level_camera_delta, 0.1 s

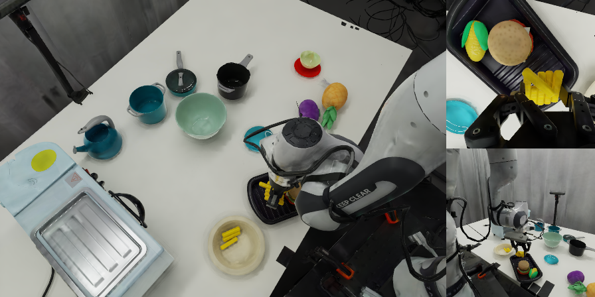R 150 814 272, 2 100 0, -39 1 -92, 54. Camera 890, 0 89 45, 100 0 0

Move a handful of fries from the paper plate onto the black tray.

R494526514500482501460
